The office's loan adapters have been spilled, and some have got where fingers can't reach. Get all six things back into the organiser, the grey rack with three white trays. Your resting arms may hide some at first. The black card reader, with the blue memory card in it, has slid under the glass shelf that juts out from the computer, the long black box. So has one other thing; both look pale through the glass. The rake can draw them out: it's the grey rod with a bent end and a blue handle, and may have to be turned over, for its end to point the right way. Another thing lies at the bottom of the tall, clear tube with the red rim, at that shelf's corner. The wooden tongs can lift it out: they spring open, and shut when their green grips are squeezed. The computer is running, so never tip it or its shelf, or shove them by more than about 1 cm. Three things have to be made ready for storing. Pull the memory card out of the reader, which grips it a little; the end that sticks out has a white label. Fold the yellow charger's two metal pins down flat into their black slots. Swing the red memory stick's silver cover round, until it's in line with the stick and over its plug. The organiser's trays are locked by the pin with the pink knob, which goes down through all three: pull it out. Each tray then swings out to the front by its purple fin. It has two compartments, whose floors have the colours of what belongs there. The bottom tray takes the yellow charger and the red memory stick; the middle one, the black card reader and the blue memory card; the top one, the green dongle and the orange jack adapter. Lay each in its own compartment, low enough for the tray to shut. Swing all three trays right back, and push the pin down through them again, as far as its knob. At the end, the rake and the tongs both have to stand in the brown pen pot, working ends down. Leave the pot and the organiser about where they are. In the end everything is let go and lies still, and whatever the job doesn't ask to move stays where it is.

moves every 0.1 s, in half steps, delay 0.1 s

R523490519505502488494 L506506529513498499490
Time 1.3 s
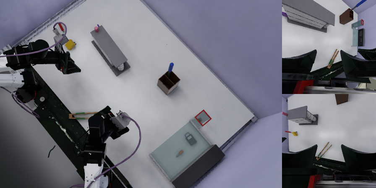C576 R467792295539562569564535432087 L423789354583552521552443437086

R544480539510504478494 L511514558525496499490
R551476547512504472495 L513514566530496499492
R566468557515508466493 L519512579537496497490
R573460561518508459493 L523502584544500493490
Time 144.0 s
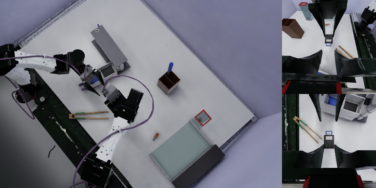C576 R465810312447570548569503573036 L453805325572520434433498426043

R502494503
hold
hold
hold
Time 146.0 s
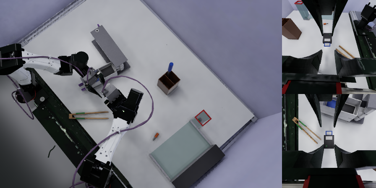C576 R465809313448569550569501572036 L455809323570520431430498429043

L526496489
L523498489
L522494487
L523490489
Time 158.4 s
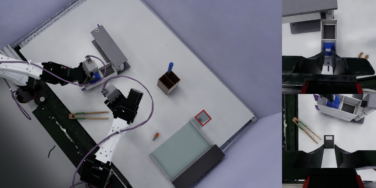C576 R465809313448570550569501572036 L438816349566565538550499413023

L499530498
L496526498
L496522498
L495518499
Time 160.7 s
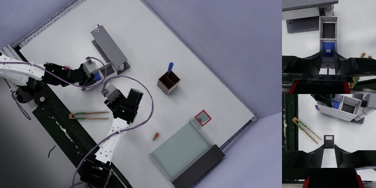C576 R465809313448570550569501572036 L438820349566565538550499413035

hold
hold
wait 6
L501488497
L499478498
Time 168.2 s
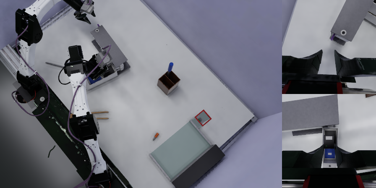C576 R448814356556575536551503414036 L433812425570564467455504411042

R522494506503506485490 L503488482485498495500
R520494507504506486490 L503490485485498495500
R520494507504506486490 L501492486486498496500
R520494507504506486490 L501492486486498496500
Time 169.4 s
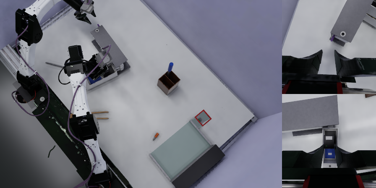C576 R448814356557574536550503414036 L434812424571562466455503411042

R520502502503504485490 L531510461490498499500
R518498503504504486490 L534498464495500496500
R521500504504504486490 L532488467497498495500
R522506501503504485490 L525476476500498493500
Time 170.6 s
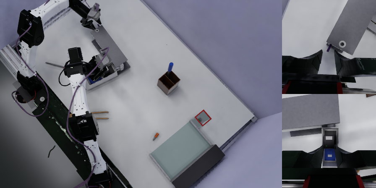C576 R448817356559572537551503414036 L440819418570562464455498411042

R517522502499504491490 L505464485
R517522502499504491490 L505464485
R517522502498504492490 L505464485
R517518502499504491490 L505464485
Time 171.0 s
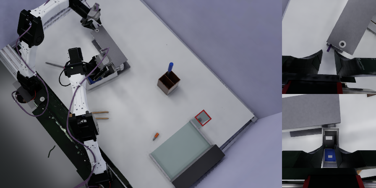C576 R448818357559572537551503414036 L440819418570561464455498410042

R517516502499504491490 L505464485
R517516502499504491490 L505464485
R519516501498504492490 L505464485
R519516501498504492490 L504468486
R519516501498504492490 L503478489
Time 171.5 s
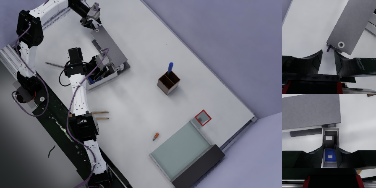C576 R448818357559572537551503414036 L441816417571561464456499410042

R519516501498504492490 L502494492
R519516501498504492490 L499508494
R516514500499504491490 L498510497
R512510500500502493490 L498510497
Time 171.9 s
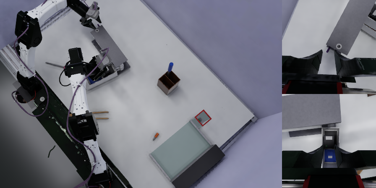C576 R448819357559572537550502414036 L441814417572560465456501410042

R509508499 L499508498
R509506499 L499508498
R506506499 L499508498
R506504499 L499508498
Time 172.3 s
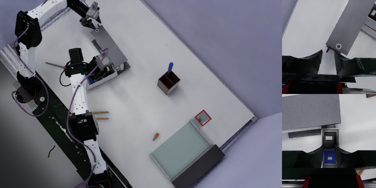C576 R449820357561570537550502413036 L441814416572560465456500410042

R505504497 L499508498
R505504497 L499508498
R505504497 L499508498
R503504498 L499506498
R503504498 L499506498
R503502498 L499506498
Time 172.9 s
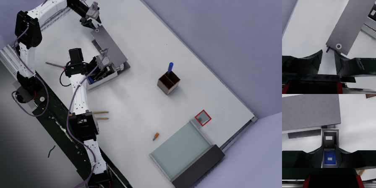C576 R449820357561570537550502413036 L441814416572560465456500410043

R503502498 L499506498
R503502498 L499508498
R503502498 L499506498
R503502498 L499506498
R503502498497502499514 L499506498
R503502498497502499507 L499506498
R502502496497500499505 L499506498
L499506498
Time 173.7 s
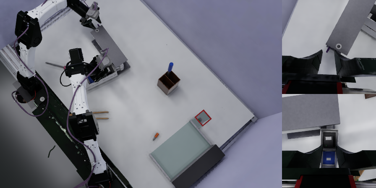C576 R450820357562570536550501413043 L441814416572560465456500410043

L499506498
L499506498
L500506500
R500492500 L500506500
R500482500 L500504500
R499448498 L500504500
R501412497 L500504500
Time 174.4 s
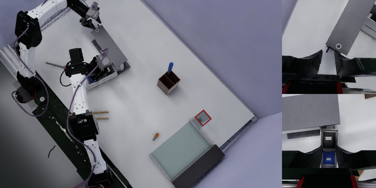C576 R450820357562570536550500413042 L441814416572560464456500410043

R526408489498500504495 L500504500
R554420473492498507495 L500504500
R580448455483496507500 L500504500
R567452461488496507500 L500504500
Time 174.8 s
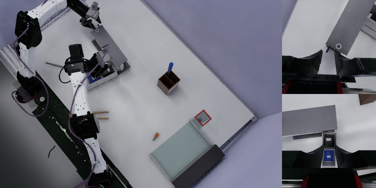C576 R453812357561571534549499413038 L441814416572560464456500410043

R563438461493494509500 L500504500
R554432461497490511500 L500504500
R559436454496488514500 L500504500
R546440468502490511500 L500504500
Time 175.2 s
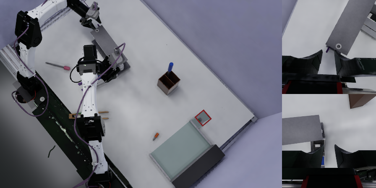C576 R465812350559577526549491414038 L441814416572560464456500410043

R556444469504490511500 L500504500
R556448469504488511500 L500504500
R562454459503486512500 L500504500
R545450474506488510500
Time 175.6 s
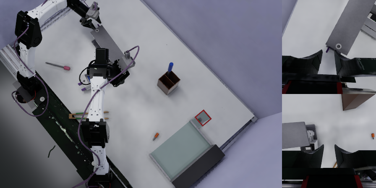C576 R475810343554581522552488415038 L441814416572560464456500410043

R547450470510488508500
R545454467510486508500
R552460454506484510500
R543454470510486508500
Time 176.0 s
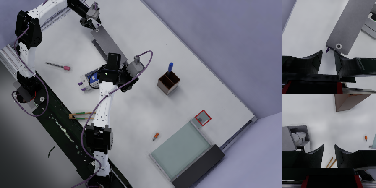C576 R483810336549585520555487417038 L441814416572560464456500410043

R546456468514486508500
R543462463514482508500
R547470449512480509500
R537462469515484505500
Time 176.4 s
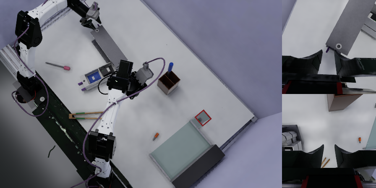C576 R491810327544588519558488420038 L441814416572560464456500410043

R541462471516484504500
R536468467516480504500
R541478451515478505500
R535472465515482503500
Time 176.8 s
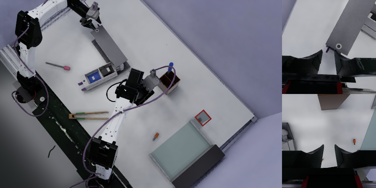C576 R499812316538590521563491423038 L441814416572560464456500410043

R538470466519482501500
R533474469521478500500
R534484452519476501500
R532476467520480498500
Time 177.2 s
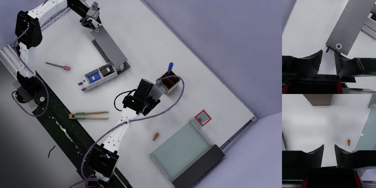C576 R504813308534591523567494426038 L441814416572560464456500410043

R535478468523480496500
R530484468524476493500
R531492454522474494500
R530482468521478492500
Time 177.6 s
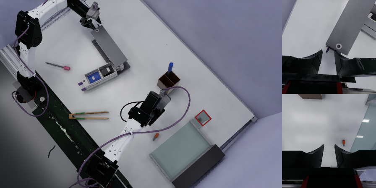C576 R509816298530591527571497430038 L441814416572560464456500410043

R533484474524478490500
R529492474525474488500
R527502463525472488500
R528494472524476486500
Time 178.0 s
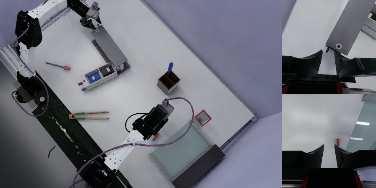C576 R513820288528591532575500434038 L441814416572560464456500410043

R526490489525478483500
R521492504524478481500
R517494506523480484500
R517494506520484486500
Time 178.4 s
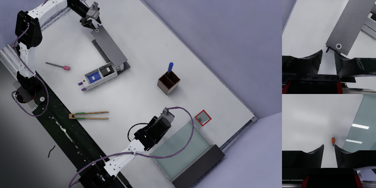C576 R514825281527589537579501439038 L441814416572560464456500410043

R519486509519486484500
R519482512519488484500
R517480513519488484500
R517480513518490487500
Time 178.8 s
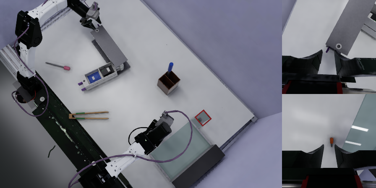C576 R515829278527588540581501442038 L441814416572560464456500410043

R516480511518490487500
R516480511518490487500
R513478514516492488500
R513472518516492488500
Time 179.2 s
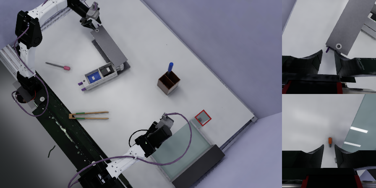C576 R516831277528587541582501443038 L441814416572560464456500410043

R513468522516492488500
R513468522515494489500
R509470520515494489500
R509470520513494490500
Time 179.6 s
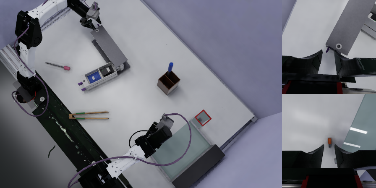C576 R516831277528586542583501444038 L441814416572560464456500410043

R508470518513496490500
R508470518514496492500
R509470520514496492500
R509470520514496492500
R509470520514496492500
R509470520514496492500
R509470520514496492500
R510472517511496491500
R508478514509496492500
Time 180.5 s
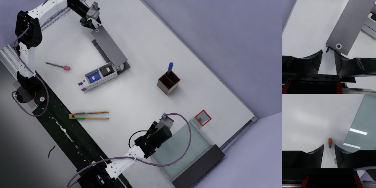C576 R517829278529584546583501445038 L441814416572560464456500410043

R507488508504498495500
R503494505
R502496503
R504496502
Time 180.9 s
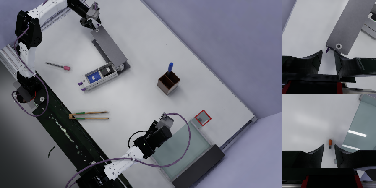C576 R517828279530583547584501445038 L441814416572560464456500410043

R504496502
R504496502
R504496502
R504496502
R504496502
R501498502
R503512501 L500502496500500500477
R504528500502502499500 L497504490500500500477
R503542498 L489504485501498502483
R501558495499504503500 L484498484503496501500
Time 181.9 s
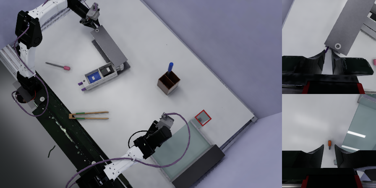C576 R518828279532581548584500445038 L440816415571560463456497410021

R499554494498504504500 L481486483506494499500
R498544497498504504500 L480470486510492497500
R498530497 L477462488513490495500
R498526497 L474462487511490496500
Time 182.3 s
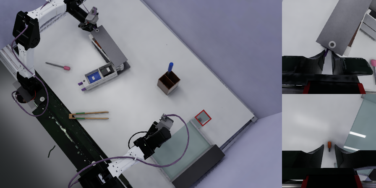C576 R518833279533581549583500445038 L437820411571561464458495409020

R497526495499504505500 L471462482511488496500
R493528492497504506500 L473464481510488497500
R490528492495504507500 L470466476510486497500
R490528492495502507500 L469468474510486497500
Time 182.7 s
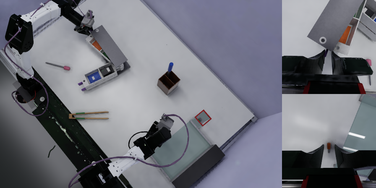C576 R519833280534580549583499445038 L432819407572561467462495408020

R489526490495502507500 L468470470510484497500
R489526490495502507500 L468470470510484497500
R490526492495504507500 L471470466510482497500
R490526492495504507500 L471472462510482497500
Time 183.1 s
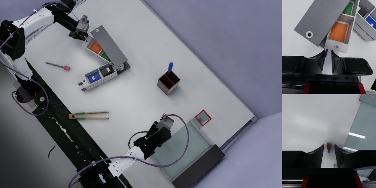C576 R519833280534580549583499445038 L426819399573563471468494406020

R490526492495504507500 L471474459511480498500
R489526490495502507500 L472476456513480499500
R490526492495502507500 L475482454513478502500
R490524492495502507500 L477486453513476502500
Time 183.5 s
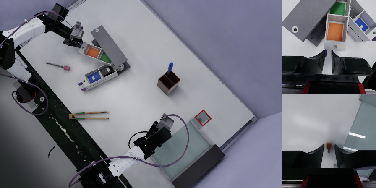C576 R519833280533581549583499445038 L421817389575562476475494403020

R493518492497502506500 L480488454511474503500
R493516492498502504500 L483490455512474505500
R493514492 L488490456512472505500
R491516493 L490492455512472505500
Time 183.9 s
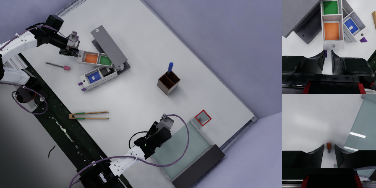C576 R519834279533581549583500445038 L417816377575564483482495402020

R494514494 L493494456511470503500
R494512494 L496492458510468501500
R494512494 L502494460508466502500
R494512494 L506494459508464502500
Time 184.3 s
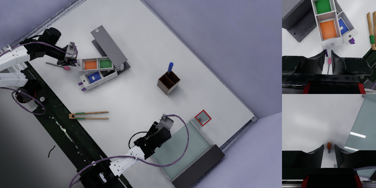C576 R519834279533581549583500445038 L415816362574566489489496401020

R494512494 L510494466508464502500
R494512494 L513494471508462502500
R494512494 L516492484507462500500
R495510496 L519492489508462498500
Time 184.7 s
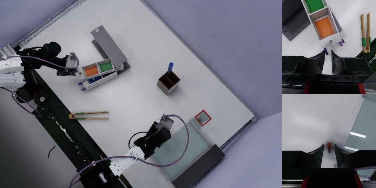C576 R518835279532581548583500445038 L415816352572569493494496400020

R496508498 L521490497510464497500
R499506498 L524488498510466494500
R499506498 L526484501509468492500
R499506498 L529482502508468490500
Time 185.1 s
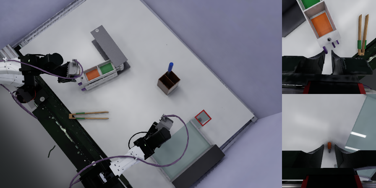C576 R518835279532582548583500445038 L416818344569572499502496400020

R499504498 L529480513509472488500
R499504498 L527478522509476488500
R499504498 L522454529510480485500
R499504498 L516432528510482485500
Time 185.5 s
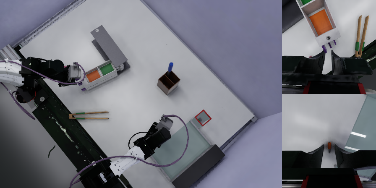C576 R518835279532582548583500445038 L416818342568573502507496400020

R499504498 L518432527510486485500
R499504498 L517420525511488484500
L511424523510488485500
L507428524510488489500
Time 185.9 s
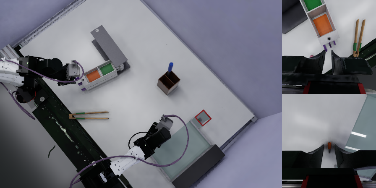C576 R518836279532582548583500445038 L416813342569573503509495401020

L510438524511488487500
L510442524511488487500
L507448524512488488500
L510444524511490487500
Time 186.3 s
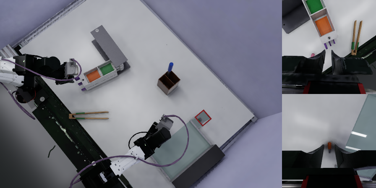C576 R518836279532582548583501444038 L415809342568573503509495401020

L514444524511490487500
L514446524511490487500
L514448524511490487500
L514448524511488487500
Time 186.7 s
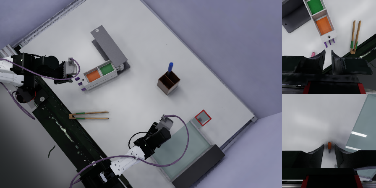C576 R518836279532582548583501444038 L414806342568573503509495401020

L514450524511490487500
L514454524510490485500
L517458525510490485500
L517462525511490484500
